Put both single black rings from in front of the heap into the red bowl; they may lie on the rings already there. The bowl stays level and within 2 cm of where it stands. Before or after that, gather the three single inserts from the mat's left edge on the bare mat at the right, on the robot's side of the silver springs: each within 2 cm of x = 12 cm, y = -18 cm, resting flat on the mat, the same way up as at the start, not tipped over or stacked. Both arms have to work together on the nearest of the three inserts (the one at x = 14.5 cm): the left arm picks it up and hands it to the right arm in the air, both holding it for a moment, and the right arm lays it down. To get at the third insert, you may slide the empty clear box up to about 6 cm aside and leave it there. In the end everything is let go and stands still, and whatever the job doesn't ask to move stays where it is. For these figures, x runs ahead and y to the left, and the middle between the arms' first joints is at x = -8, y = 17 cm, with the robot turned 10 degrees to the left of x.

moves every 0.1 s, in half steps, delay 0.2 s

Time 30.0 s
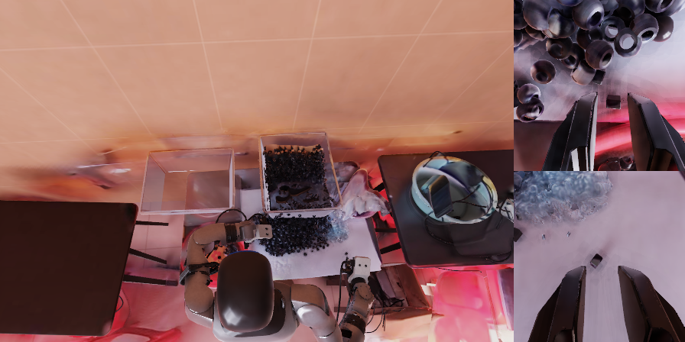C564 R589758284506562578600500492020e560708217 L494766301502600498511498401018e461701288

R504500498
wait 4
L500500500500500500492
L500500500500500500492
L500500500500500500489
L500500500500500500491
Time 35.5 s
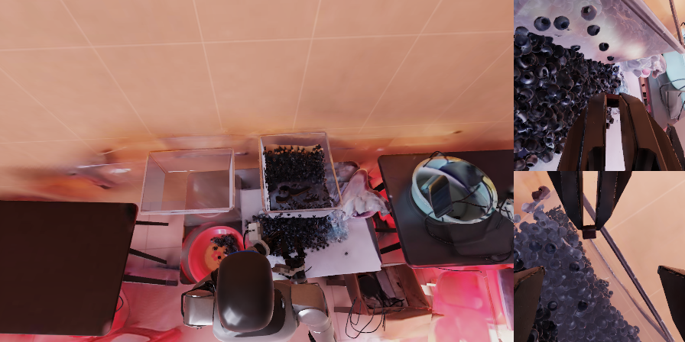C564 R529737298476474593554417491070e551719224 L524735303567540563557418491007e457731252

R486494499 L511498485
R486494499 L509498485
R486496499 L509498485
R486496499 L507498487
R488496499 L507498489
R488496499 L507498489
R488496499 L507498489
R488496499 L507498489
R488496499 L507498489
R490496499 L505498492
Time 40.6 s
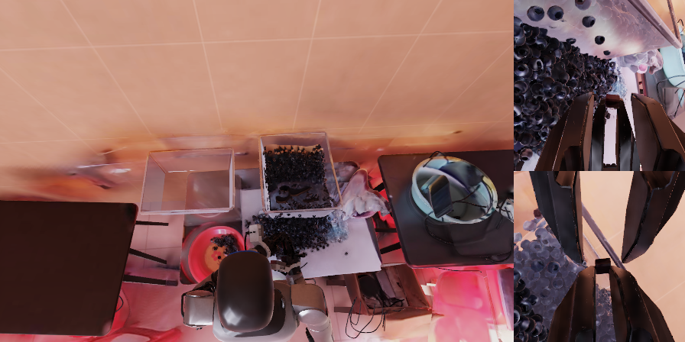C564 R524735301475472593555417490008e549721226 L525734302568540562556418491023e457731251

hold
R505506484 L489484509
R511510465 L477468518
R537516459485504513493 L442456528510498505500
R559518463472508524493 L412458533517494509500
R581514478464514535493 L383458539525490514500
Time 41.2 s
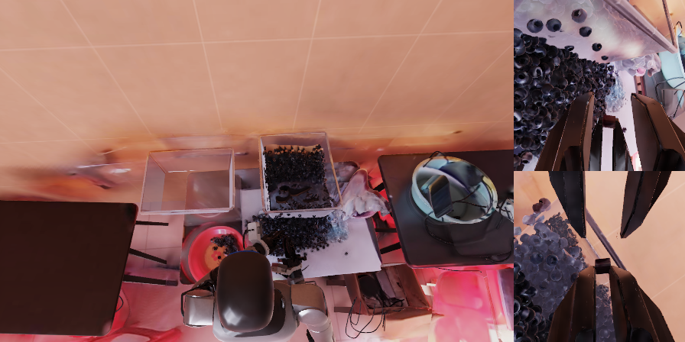C564 R526736298476473593556417491008e550719224 L522731304568540562557418491023e455730253

R585512486465516539493 L371454542531490514500
R585512490467516539493 L363452542535490515500
R587514489469518538493 L361450542537490513500e422448454
R585516490471518538493 L361446544539490513500e438448448
R585520488473518538493 L355448549539488515500
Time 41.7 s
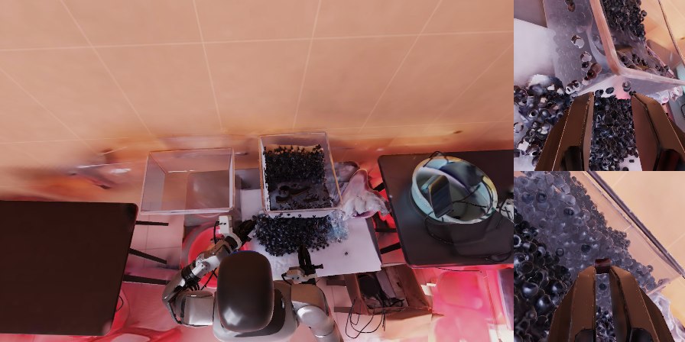C564 R542741293489495599574432505008e556712218 L495725311558535573568429480023e436721250

R585522486474518534493 L353448551540486519540
R587524483474520532493 L353448549538486519540
R585522484476520532493 L365452546535486517540
R583524484478520532493 L377456541533486516522e489482491
R581522484478518530493 L398460534527488514509e496492496
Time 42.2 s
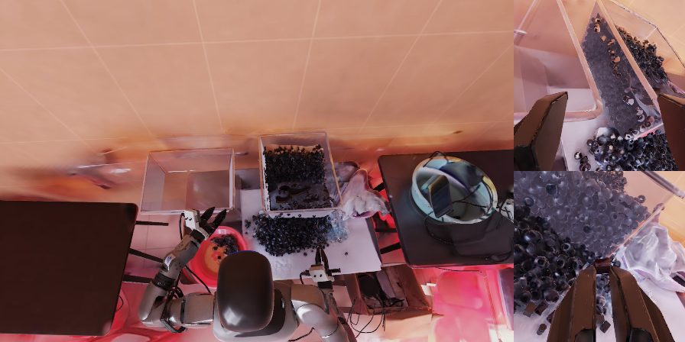C564 R559745290499514599589455507008e562706218 L467717320551522584576443469064e426711241

R581522484478518528493 L412466527523490514500
R579520484480518526493 L435476517515492511500
R577520482480518524493 L451476514513494509500
R579518482480516524493 L469476510511496507500
R581516482480516524493 L479480508506496506500
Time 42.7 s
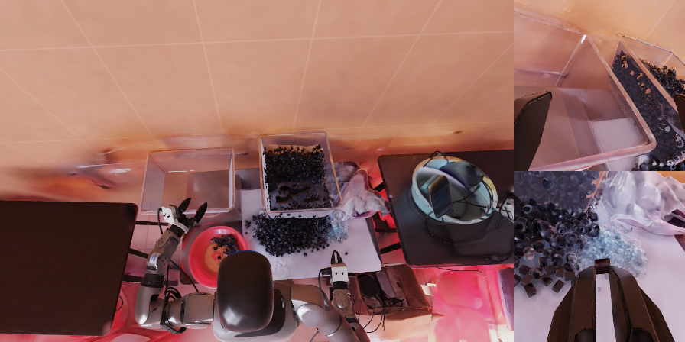C564 R574750288505530595598478502008e568701221 L450714325545512588581453465079e425709240

R585520482478518526493e513486507 L482480505506496506500
R587522481478518526493 L484480505506496504500
R567532487483514515493 L484480505506496504500
R545542491490510507493 L484482505506496504500
R527536492496506498493 L486482505504496504500
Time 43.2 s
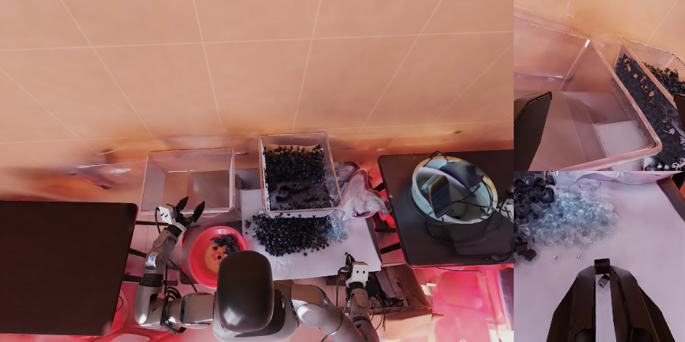C564 R588755285505546589600499495008e571699223 L448713326545512589582454465079e425709240

R521530486496504496493 L486482505504496504500
R519512489498502494493 L486482505504496504500
R518502493 L486482505506496506500
R516496495 L486482505506496506500
R514496497 L490486505
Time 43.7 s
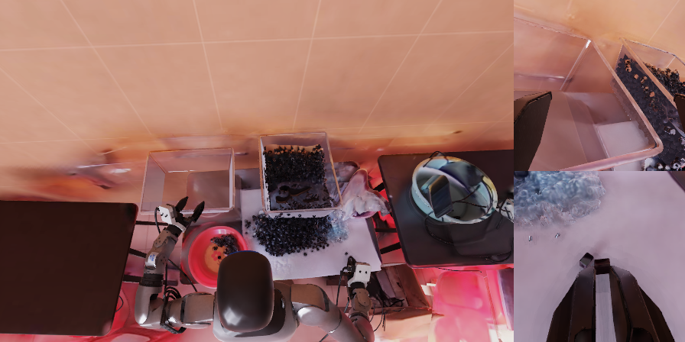C564 R591762285506548588600502492008e570705226 L448713326544511589582454465079e425709240

R514496497 L490486503
R514496497 L490488503
R512494497 L492488503
R512494497 L492488503
R512494497 L492488503
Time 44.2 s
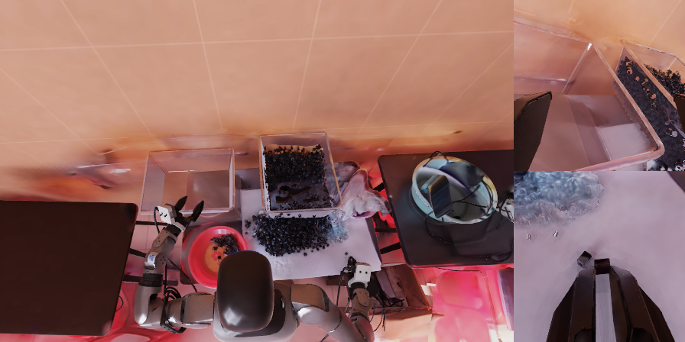C564 R591762285506548587600502492008e569705226 L448712326544511589582455465079e425709240

R514496495 L490490503
R514496495 L490490503
R514496495 L490490503
R516496495 L490490503
R516496495 L490490503
R512494497 L492492503
R510494499 L496494502
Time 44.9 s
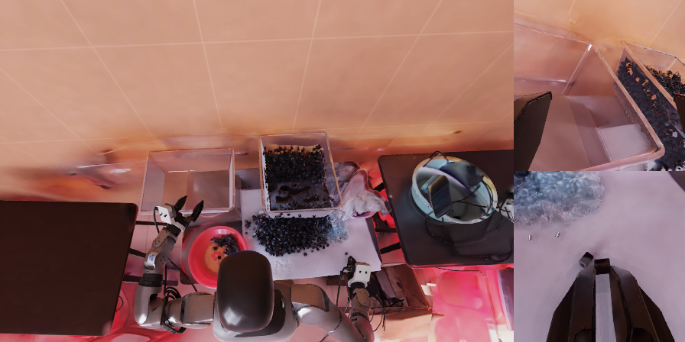C564 R591762285506548587600501492008e569705226 L447712326543510590583456465079e425708240

R510494499 L498496500
R510494499
R510494499
R510494499
R510494497
R510494497
R508496499
R508496499
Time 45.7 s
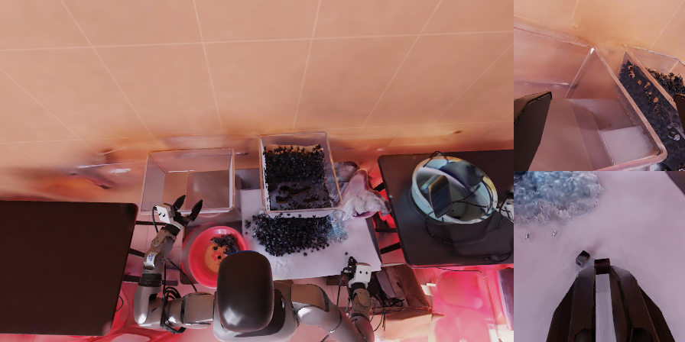C564 R591762284507548587600501492008e569705226 L446711326543510590583457465079e424708240

R508496499
R508496499
R510508501
R514518503
R512526501
R510526497
R506520496
R504514494
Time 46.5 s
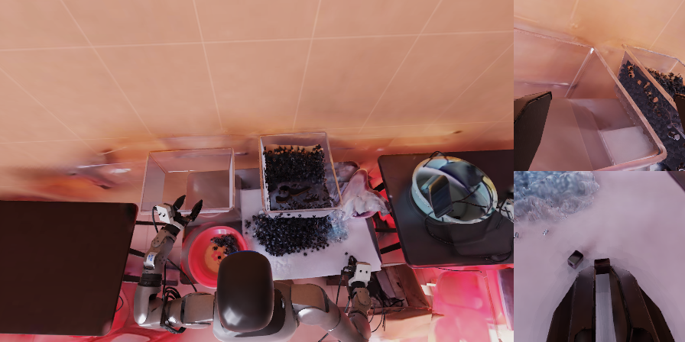C564 R592765286507547588600501492008e568708229 L447711326543510590583457465079e424708240

R502508494
R502508494
R502508494496502502514
R500508494496502502511
R500506496496502502507
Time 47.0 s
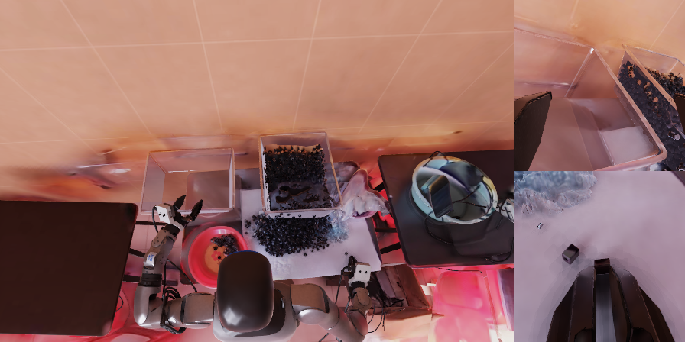C564 R593766286507546588600499492009e567711230 L447711326543510590583457465079e424708240

R502506494
R502508494
R502508494
R501490486
R498470478
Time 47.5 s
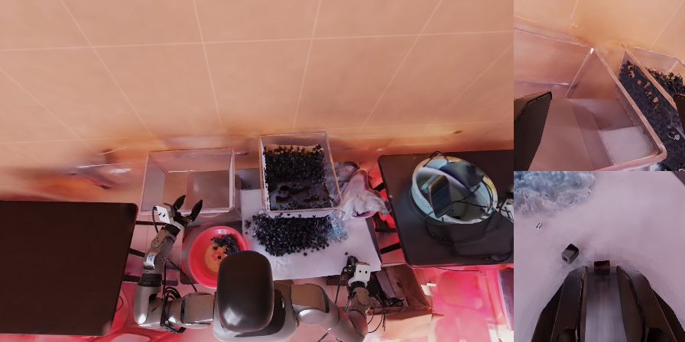C564 R593766286508546588600500492018e568710230 L447711326543510590583457465079e424708240

R482454479494492498500
R467444492492482499500
R438458503484466495500
R414476508475452494500
R396488510469444492505
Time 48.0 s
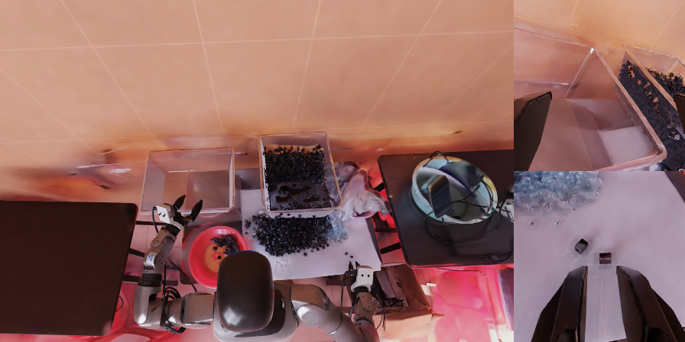C564 R590759281503553585600497499018e572699225 L446711326543510590583457465079e424708240

R392494506463440491505
R390496504461440491505e523440544
R392496502463442491500e518450553
R400500505469450490500
R407506511473456492500
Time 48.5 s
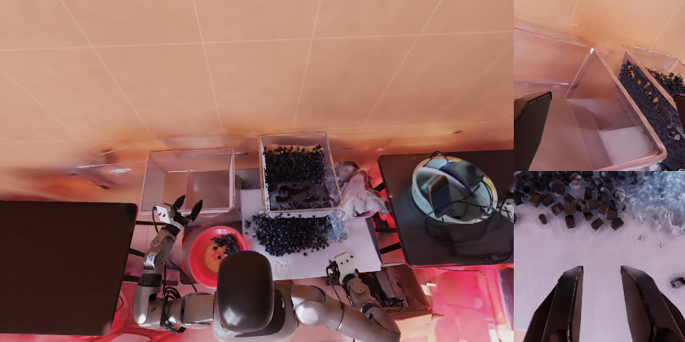C564 R569755283474573563590495543023e579684232 L446711326543510590583457465079e424708240

R425518510482474495500
R442528502486486497500
R464528497492496499500
R475522494494498498500
R490514495
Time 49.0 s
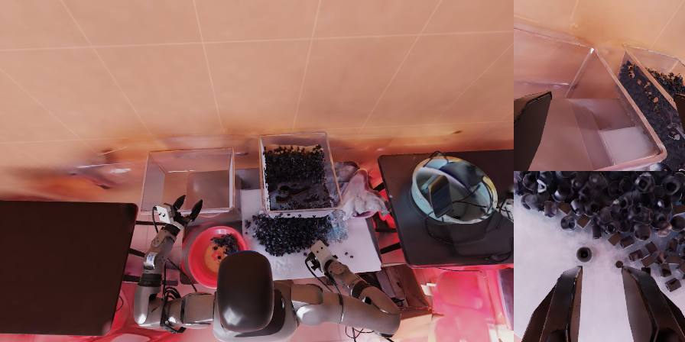C564 R551757287464582545577499564024e581683241 L446711326543510590583457465079e424708240

R494506498
hold
hold
hold
hold
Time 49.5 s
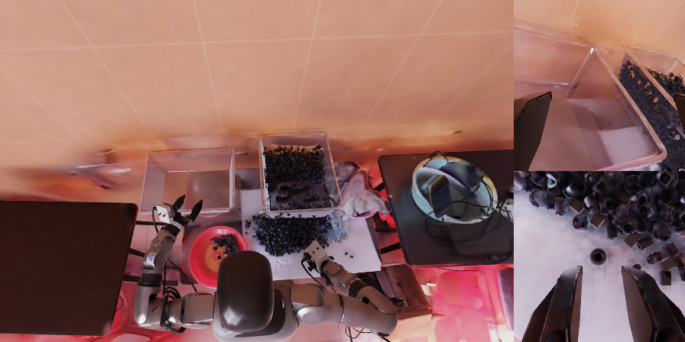C564 R549760286464583543577500564024e580686241 L446711326543510590583457465079e424708240

hold
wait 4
R496512502
R492524507
R494532506
R498536502
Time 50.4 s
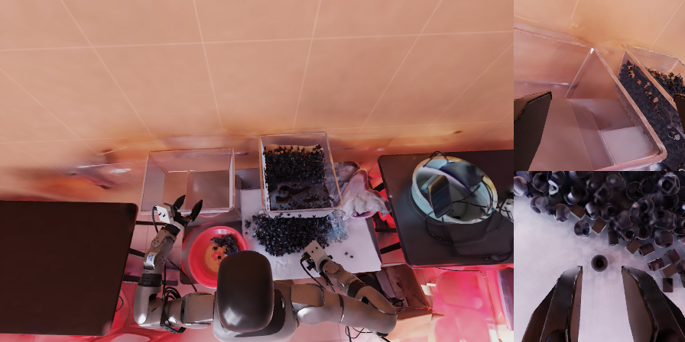C564 R548761287463582545577499564024e580689241 L446711326543510590583457465079e424708240

R500530498
R502522496
R504512496498500496492
R504506498498500498492
R504504498498500498487
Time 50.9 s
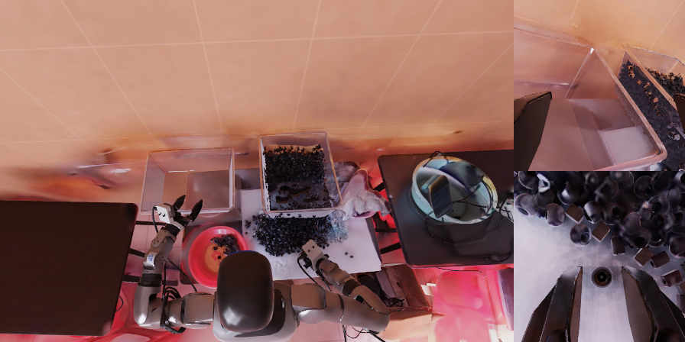C564 R547766288464582544577499564022e579695241 L446711326543510590583457465079e424708240

R502502500500500500489
R502502500500500500491
R502502500500500500492
R504502500500500500495
hold
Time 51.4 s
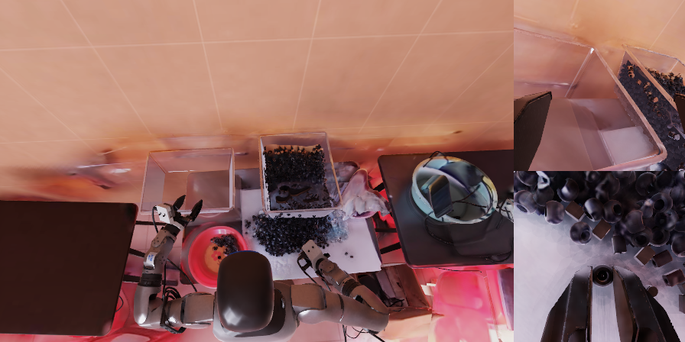C564 R547766288464583544577499564012e579695241 L446711326543510590583457465079e424708240

R502482496
R500464494
R466448497500490504490
R434442505501480510490
R400446501501468514490
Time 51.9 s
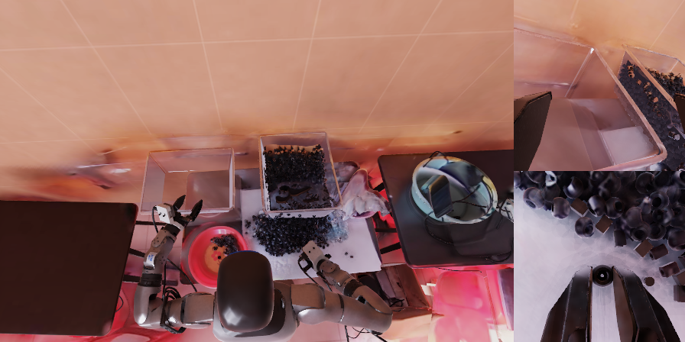C564 R547763287464583543575499566012e579692242 L446711326543510590583457465079e424708240

R382450499501460514490
R373462489499458512490
R376474479497458510490e477570542
R380486471495458508490e466580549
R384492473498458506490
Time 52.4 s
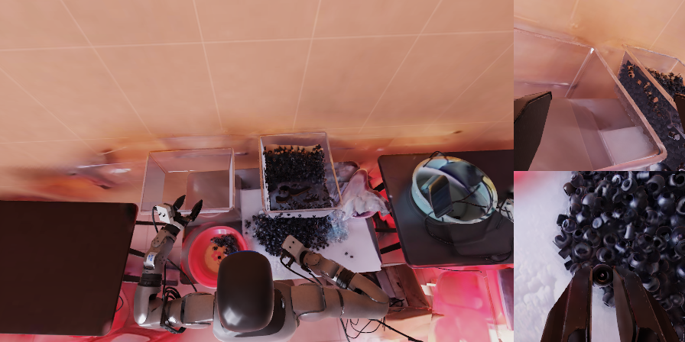C564 R520750289444576533553502585012e577697252 L446711326543510590583457465079e424708240

R381500471500456502490
R377508469500456502490
R379522469502456498490
R385534470502460496490
R396540472504464496490
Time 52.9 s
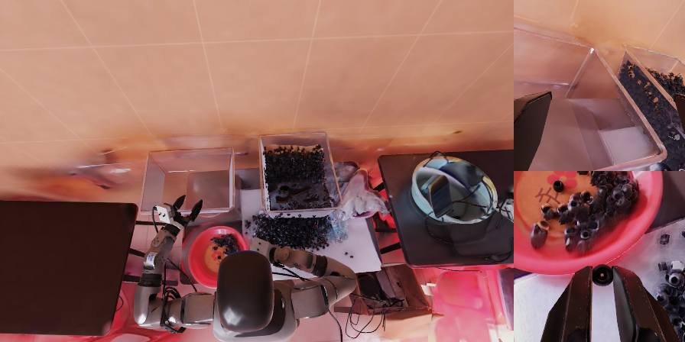C564 R492748286431571516525503597012e564713265 L446711326543510590583457465079e424708240

R404542475504468498490
R424544482504474498490
R437546489504480500490
R462548497502490500490
R474544500e475514488
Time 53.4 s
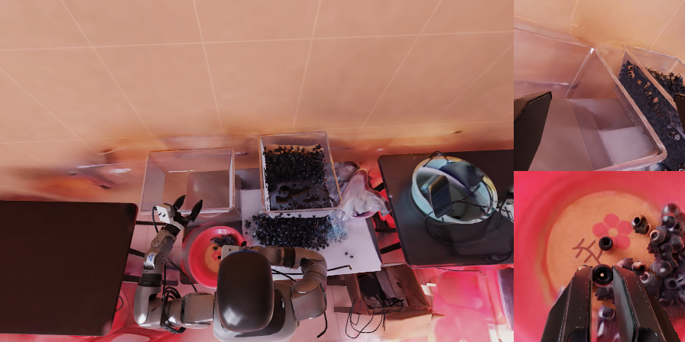C564 R471756281430572500501501600012e545719275 L446711326543510590583457465079e424708240

R484532503
R484520501
R488506503502498502514
R496504500502498500511
R500500498500498500507
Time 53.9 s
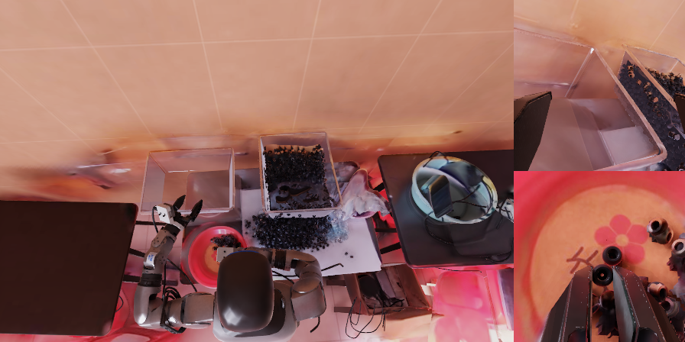C564 R466764281430571499498500600013e540721274 L446711326543510590583457465079e424708240

hold
hold
hold
R504480500
R512464501
R527442512500506498500
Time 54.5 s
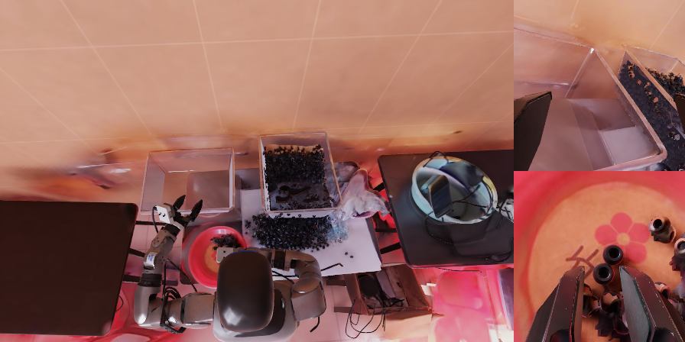C564 R466764281430572499498500600022e541721274 L446711326543510590583457465079e424708240

R536430521498512496500
R549444540497528488500
R558462556495540482500
R567480571494550476500
R572490577494554474500
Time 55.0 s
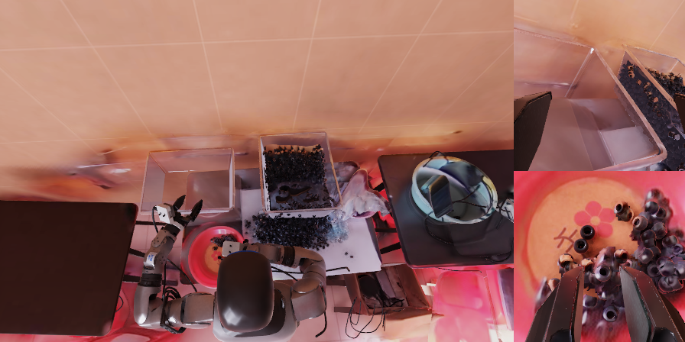C564 R475755286435576506509500600022e545719275 L446711326543510590583457465079e424708240

R565502571494548478500
R561512568495542480500
R546524555495526486500
R531528542495514492500
R514522529
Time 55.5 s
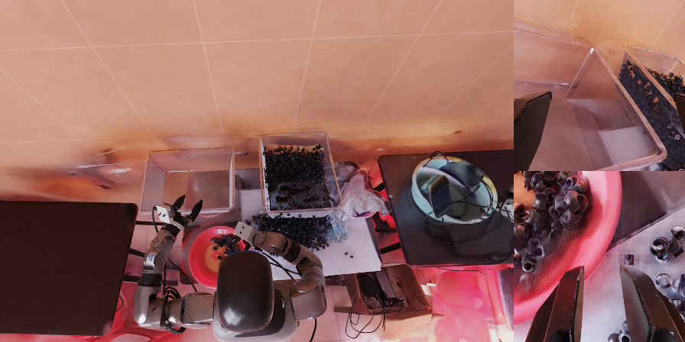C564 R489755301454586523544500590022e544720274 L446711326543510590583457465079e424708240

R506516522
R499504514
R497498510
R497494508
R499494508
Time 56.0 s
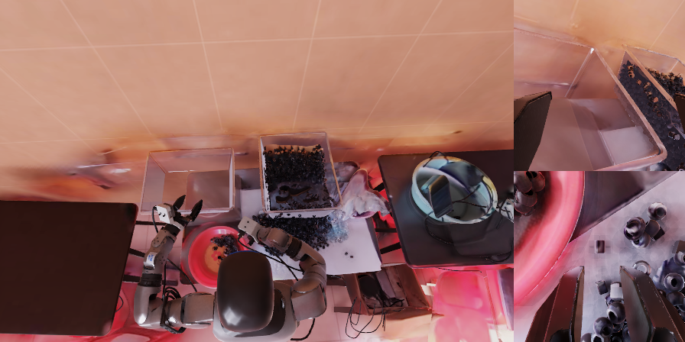C564 R493760305457587522547501588022e546719275 L446711326543510590583457465079e424708240

R498494506
R498496506
R496494506
R496494506
R496494506
R496494506
R496494506
R496494506
R496494506
R498496504
R498498502
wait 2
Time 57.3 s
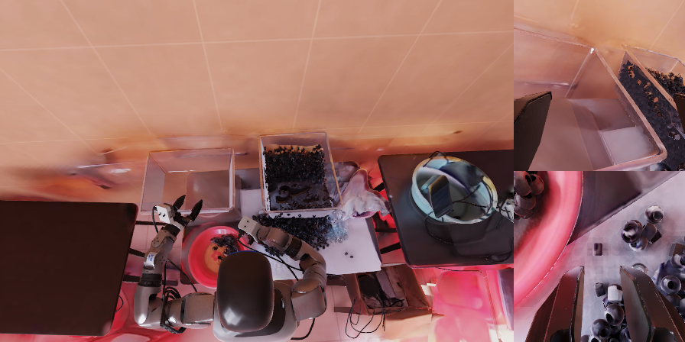C564 R492759306457587523547500588022e546718275 L446711326543510590583457465079e424708240

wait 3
R490510505
R482522507
R484532507
R486534505
R490526503
R492520503
R496512500500500500492
